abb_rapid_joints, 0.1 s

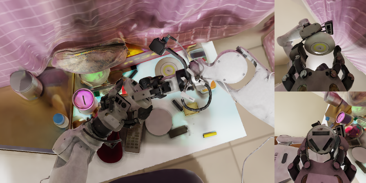R joints -42 -40 38 -94 35 -9 58, 394 -52 262, -1 96 -27, 34 -25 -91, 88. L joints 82 -87 -67 -81 -62 20 -54, 389 -49 264, 39 -81 45, 71 57 41, 91. Camera 186 -8 1288, 20 -4 -98, -21 -98 0
T_ROB_R: MoveAbsJ [-41.9,-39.9,38.1,-94.0,34.8,-8.8,58.3], vmax, fine, tool0;
T_ROB_R: g_MoveTo 88.1;
T_ROB_L: MoveAbsJ [81.8,-87.2,-67.2,-81.4,-62.0,19.7,-53.8], vmax, fine, tool0;
T_ROB_L: g_MoveTo 90.9;

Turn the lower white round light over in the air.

T_ROB_R: MoveAbsJ [-41.9,-39.8,38.3,-94.0,34.9,-8.7,58.1], vmax, fine, tool0;
T_ROB_R: g_MoveTo 47.6;
T_ROB_L: MoveAbsJ [81.8,-87.3,-67.2,-81.4,-62.0,19.7,-53.6], vmax, fine, tool0;
T_ROB_L: g_MoveTo 60.2;
